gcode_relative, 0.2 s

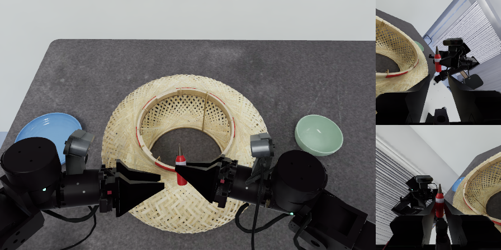R 178 3 284, 30 95 -6, 62 -25 -75, 17. L 154 50 279, 14 -97 -19, -63 -23 74, 40. Camera 0 0 700, 54 -1 -84, -1 -100 1

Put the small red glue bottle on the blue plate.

T1 G91 G1 X0.0 Y0.0 Z0.0 A0.0 B0.0 C0.0 S0.0
T2 G91 G1 X1.2 Y-10.0 Z-3.2 A0.0 B0.1 C0.0 S40.5
